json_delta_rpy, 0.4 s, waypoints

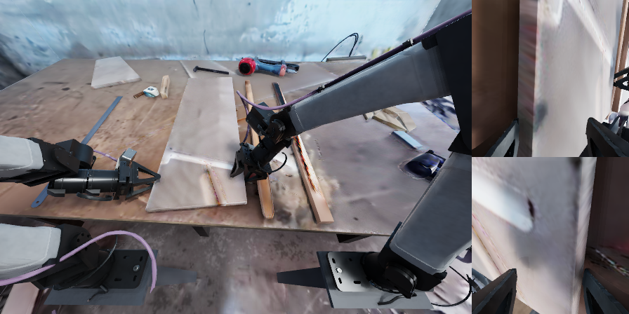R 240 -9 42, -18 56 -81, 0 -83 -56, 50. L 213 257 55, 34 -73 -60, 11 -60 79, 49. Camera -14 0 464, 62 1 -78, 1 -100 0

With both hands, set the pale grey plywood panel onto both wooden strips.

{"right": {"position": {"x": -9.0, "y": 2.8, "z": 84.1}, "rotation": {"roll": 5.5, "pitch": -0.8, "yaw": 2.5}, "grip": 0.53}, "left": {"position": {"x": -16.6, "y": -58.9, "z": 71.0}, "rotation": {"roll": -8.3, "pitch": 4.2, "yaw": -4.6}, "grip": 0.53}}
